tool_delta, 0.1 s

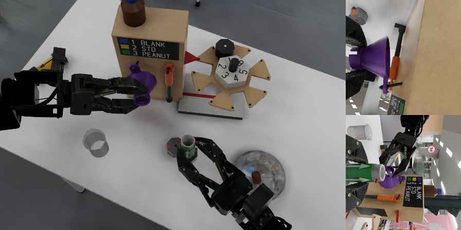R 29 673 252, -64 4 77, 77 -2 64, 32. L -70 674 373, 93 33 14, 30 -93 21, 39. Camera 826, 0 90 44, 100 0 0

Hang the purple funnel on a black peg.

R500500500500500500488 L507498503500502505488
